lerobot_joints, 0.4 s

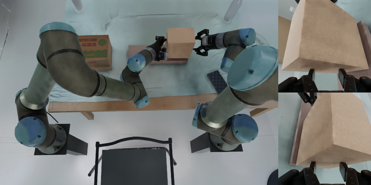R joints 68 -90 139 -157 -50 66, 495 -323 128, 46 51 -73, 85 -1 53, 49. L joints 20 -50 105 -204 -62 -125, 501 -161 124, 70 -54 -48, -56 1 -83, 50. Camera -157 -16 993, 39 1 -92, -1 -100 -1
{"right_j1.pos": 67.5, "right_j2.pos": -89.7, "right_j3.pos": 139.5, "right_j4.pos": -157.4, "right_j5.pos": -50.5, "right_j6.pos": 66.3, "right_grip.pos": 57, "left_j1.pos": 20.0, "left_j2.pos": -49.7, "left_j3.pos": 105.5, "left_j4.pos": -204.0, "left_j5.pos": -61.9, "left_j6.pos": -125.2, "left_grip.pos": 57}

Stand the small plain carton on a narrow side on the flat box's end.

{"right_j1.pos": 67.5, "right_j2.pos": -89.1, "right_j3.pos": 139.8, "right_j4.pos": -158.2, "right_j5.pos": -50.0, "right_j6.pos": 66.1, "right_grip.pos": 57, "left_j1.pos": 19.9, "left_j2.pos": -49.0, "left_j3.pos": 105.2, "left_j4.pos": -204.5, "left_j5.pos": -62.2, "left_j6.pos": -125.1, "left_grip.pos": 58}
